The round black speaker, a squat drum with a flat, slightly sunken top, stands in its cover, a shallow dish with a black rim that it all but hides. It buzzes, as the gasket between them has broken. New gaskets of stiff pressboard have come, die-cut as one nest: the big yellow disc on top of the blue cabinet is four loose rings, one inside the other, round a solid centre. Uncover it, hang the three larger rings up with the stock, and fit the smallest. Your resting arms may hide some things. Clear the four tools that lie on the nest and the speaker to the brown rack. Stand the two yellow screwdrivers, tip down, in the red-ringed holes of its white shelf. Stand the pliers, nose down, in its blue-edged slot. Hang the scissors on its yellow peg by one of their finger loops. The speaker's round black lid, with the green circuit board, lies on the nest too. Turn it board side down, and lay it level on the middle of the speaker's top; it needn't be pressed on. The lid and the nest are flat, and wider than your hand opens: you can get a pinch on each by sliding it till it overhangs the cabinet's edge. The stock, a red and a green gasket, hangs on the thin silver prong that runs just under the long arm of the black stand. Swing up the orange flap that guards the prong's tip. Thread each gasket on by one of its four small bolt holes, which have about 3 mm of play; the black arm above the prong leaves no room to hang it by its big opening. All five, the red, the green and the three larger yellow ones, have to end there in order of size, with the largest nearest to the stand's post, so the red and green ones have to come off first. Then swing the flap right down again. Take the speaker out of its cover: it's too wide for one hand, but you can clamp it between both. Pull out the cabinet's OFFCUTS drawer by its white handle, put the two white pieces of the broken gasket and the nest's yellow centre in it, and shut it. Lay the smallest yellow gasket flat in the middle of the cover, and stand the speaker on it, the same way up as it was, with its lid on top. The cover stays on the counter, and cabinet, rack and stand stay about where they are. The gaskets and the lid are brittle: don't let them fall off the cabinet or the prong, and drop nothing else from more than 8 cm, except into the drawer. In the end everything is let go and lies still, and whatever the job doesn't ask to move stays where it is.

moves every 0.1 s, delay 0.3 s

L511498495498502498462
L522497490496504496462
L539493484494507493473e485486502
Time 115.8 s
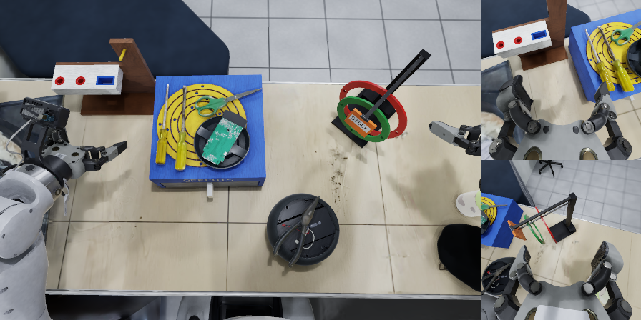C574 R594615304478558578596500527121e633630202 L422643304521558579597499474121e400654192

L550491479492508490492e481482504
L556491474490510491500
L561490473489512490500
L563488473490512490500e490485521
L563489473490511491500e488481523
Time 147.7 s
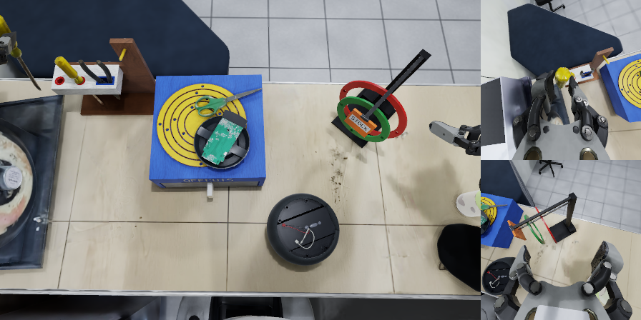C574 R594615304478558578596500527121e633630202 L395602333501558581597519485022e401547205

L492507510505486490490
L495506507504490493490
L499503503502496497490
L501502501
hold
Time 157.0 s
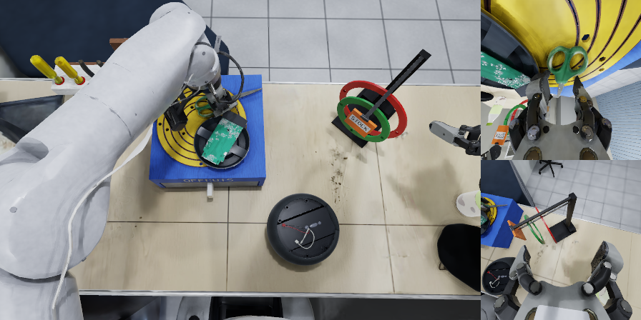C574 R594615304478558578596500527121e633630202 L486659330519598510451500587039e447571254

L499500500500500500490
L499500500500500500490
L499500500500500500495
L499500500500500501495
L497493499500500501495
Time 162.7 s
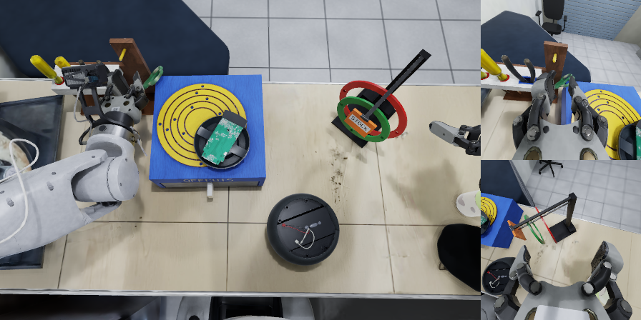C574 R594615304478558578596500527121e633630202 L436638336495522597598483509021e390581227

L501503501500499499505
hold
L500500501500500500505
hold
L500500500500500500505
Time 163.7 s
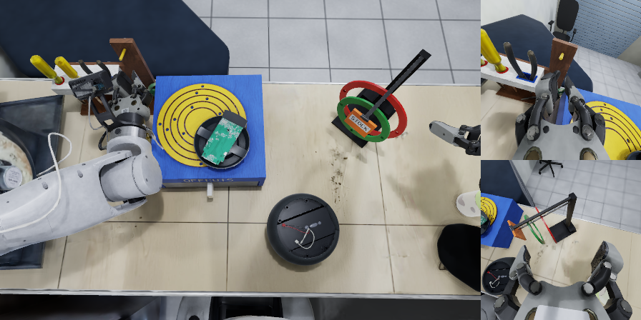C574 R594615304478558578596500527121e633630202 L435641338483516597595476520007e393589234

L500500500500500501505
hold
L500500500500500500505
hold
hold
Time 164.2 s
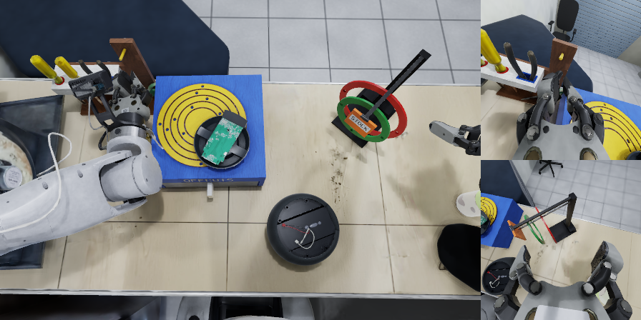C574 R594615304478558578596500527121e633630202 L435641338483516597595476520000e393589234

L500507495496499503540
L500514490493498506540
L496521480487501508539
L490526474483503508520
L477525468481507507508
L472526464479512505500e480471459
L470521466481512504500e483474458
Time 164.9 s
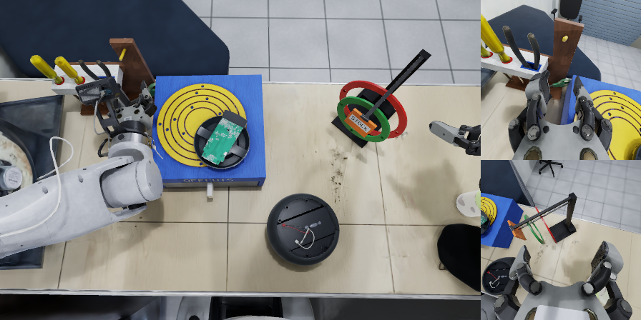C574 R594615304478558578596500527121e633630202 L434648333482528594597488523045e392586232

L474516472484510503500
L480512480489507502500
L485508486492505501500
L492504492496502500500
L495499499
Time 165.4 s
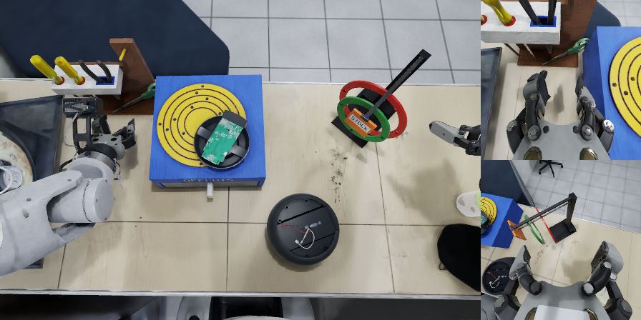C574 R594615304478558578596500527121e633630202 L424661316497558582600499505049e385576216

L498500500
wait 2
L499500500497495498495
L499500500495491496495
L501498502492486492490
L500498501490481490490
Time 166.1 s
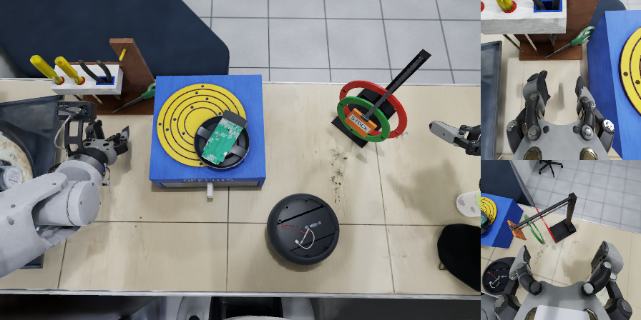C574 R594615304478558578596500527121e633630202 L421663313498562578600499503049e384575213

L502496503489478488490
L503497503488476486490
L502497504488476485490
L501497504488476485492
L501497505490475485500
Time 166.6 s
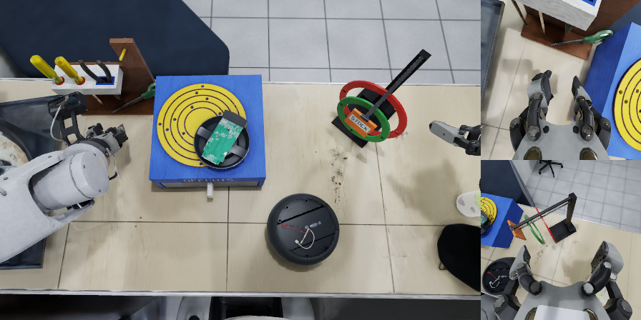C574 R594615304478558578596500527121e633630202 L420663313487577563592485537034e386575217

L502497506492474484500e511494514
L503500507497474483500e508495509
L501500510503474484500
L503506513508475484500
L503510515512476484500
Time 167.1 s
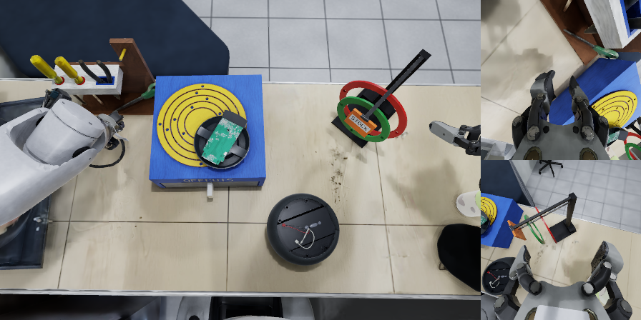C574 R594615304478558578596500527121e633630202 L421662314488590541558472577025e390576224

L504515517515478485500
L505518519517479485500
L506521520519481485500
L505523522520483486500
L505523520518486488500
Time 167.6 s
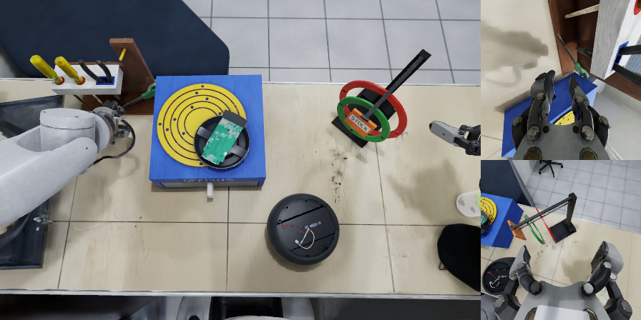C574 R594615304478558578596500527121e633630202 L423665323493582557509443582025e389581226

L505522519517488490500
L505517514512492492500
L504515509508495495500e505520509
L502506506504497497500e502512504
L502504501
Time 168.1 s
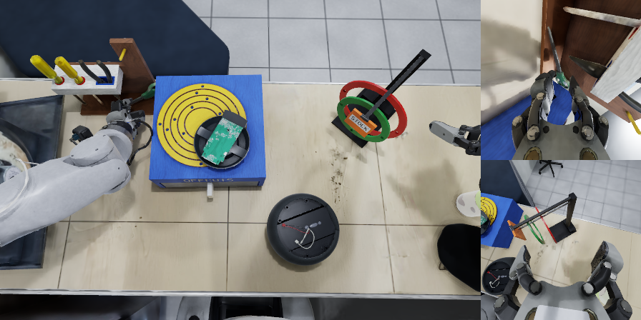C574 R594615304478558578596500527121e633630202 L424674335490559581473421555025e390591231

hold
hold
hold
L499504505500500501500
L496508510500499502500
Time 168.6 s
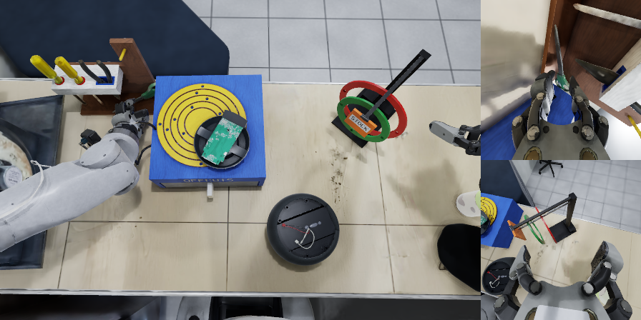C574 R594615304478558578596500527121e633630202 L425676337489555583468419549025e392596234

L495510512499499502500
L496510512499499502500
L497507510
L498507508
L498506507
L499506506
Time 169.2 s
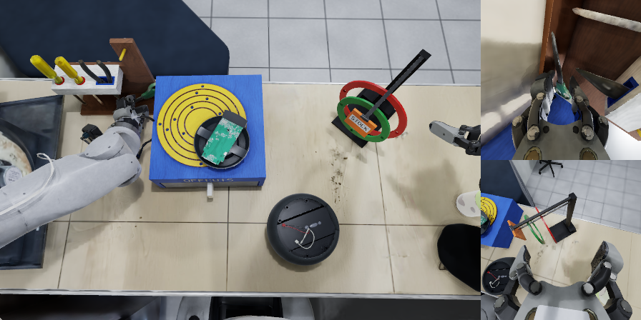C574 R594615304478558578596500527121e633630202 L423680342487555582470419550025e395598237

L500503504500500500476
L500502501499500500476
L500501500500500500488
L500501500500500500494
L500501499500500500494
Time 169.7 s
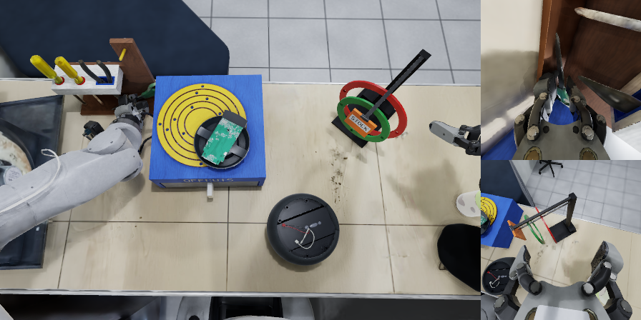C574 R594615304478558578596500527121e633630202 L422682345487555582470419550010e397599239

L500501499500500500494
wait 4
Le507488506
Le515477513
Le521473515
Le523474515
Le526476514
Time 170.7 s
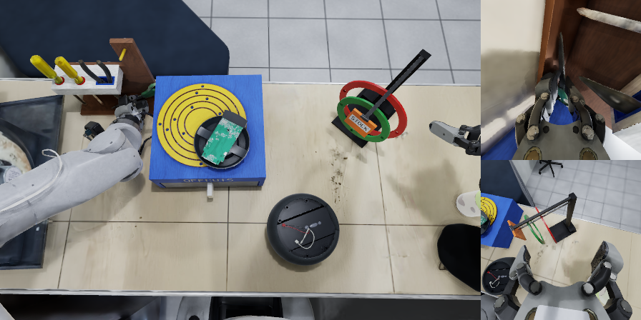C574 R594615304478558578596500527121e633630202 L422682345487555583469419549008e397598240

Le528478514
Le529480513
Le531482512
Le525487509
hold
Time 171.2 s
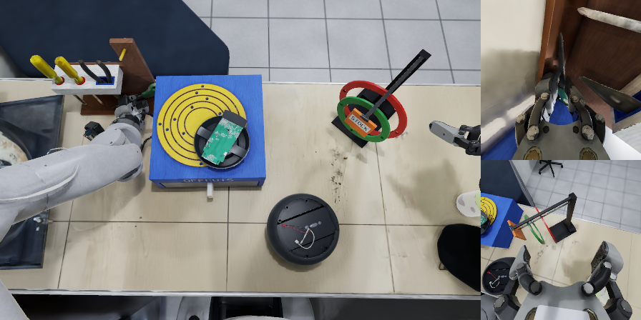C574 R594615304478558578596500527121e633630202 L423682345487555583468419549008e410585248

hold
hold
hold
L497500496
L494499492499498500494
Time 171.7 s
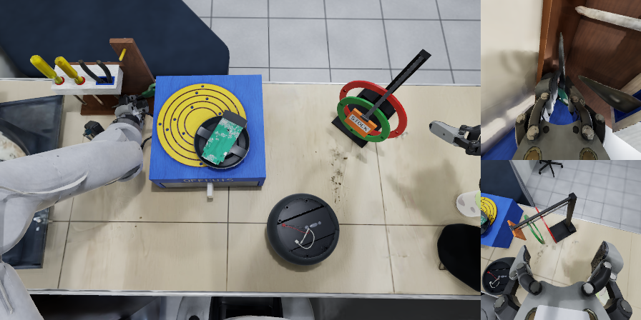C574 R594615304478558578596500527121e633630202 L423682345487555583470418549008e418580251

L492499488498496499494
L492499485496496499494e478498488
L492498483495495498494e473498485
L493499481494494495494
L493497480493493494494
L490496479493492494494
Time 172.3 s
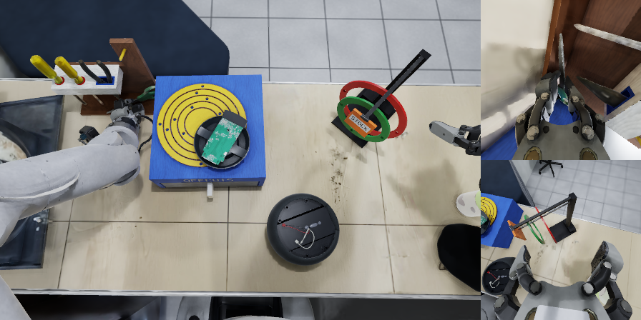C574 R594615304478558578596500527121e633630202 L419681340483558580467420551007e414578248

L487494476493492494495e470498477
L484494474493491494495e465502472
L486494478495492493495
L490494482496494495495
L493495491498496498495
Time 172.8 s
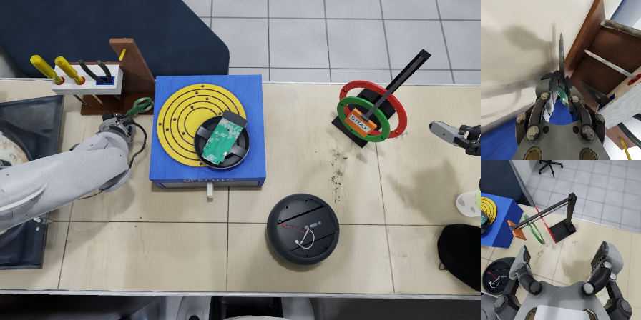C574 R594615304478558578596500527121e633630202 L414681327479570568454432556007e404576240

L497496499e491504493
L500497502e493505495
L500499501
L500498502
L500498502
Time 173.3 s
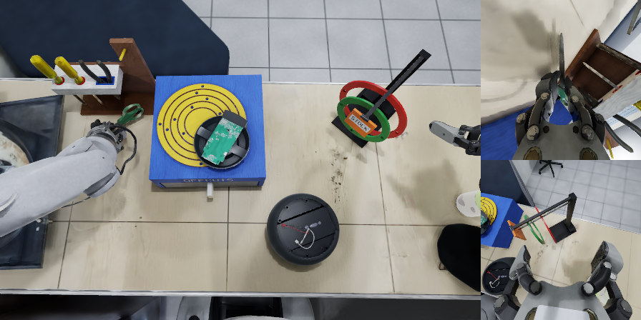C574 R594615304478558578596500527121e633630202 L410680321478575562446437556007e396576233

L500498502
L500498502
L500498502
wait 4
L499501489499500499495
L498501478498499498495
L497502468497497497495
L498502465497497497495e479505473
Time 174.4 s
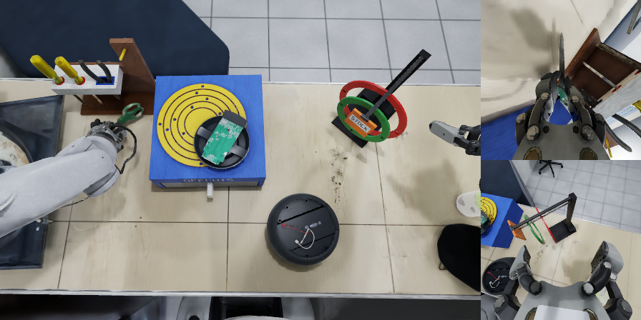C574 R594615304478558578596500527121e633630202 L410679321478575563446438556007e395577231

L498503462497497497495e478508470
L499503462497497496495
L499502463497497497495
L498501463497497497495
L499502466497498497495
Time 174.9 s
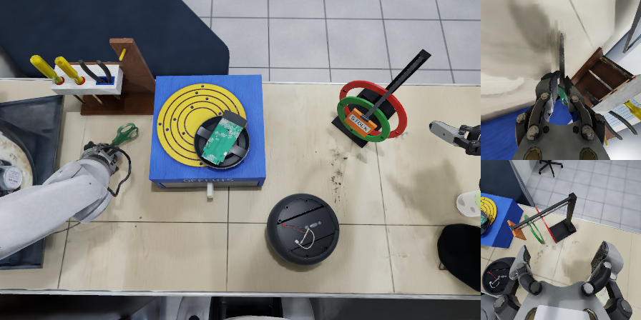C574 R594615304478558578596500527121e633630202 L409681304479579558440443556007e387578220

L499502469497498497495
L500505479498498498495
L501507489
L501505496500500500519
L501503497500500500519
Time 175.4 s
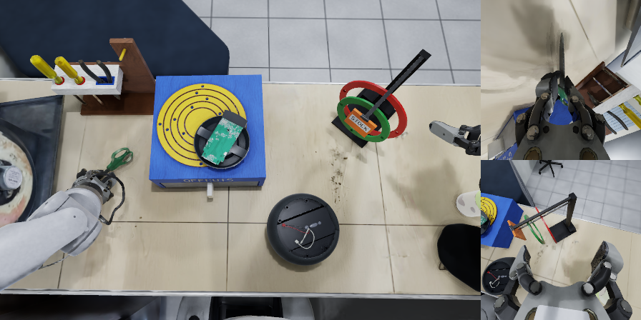C574 R594615304478558578596500527121e633630202 L408682288480583553435448556007e380581207

L501501499500501499515
hold
hold
hold
hold
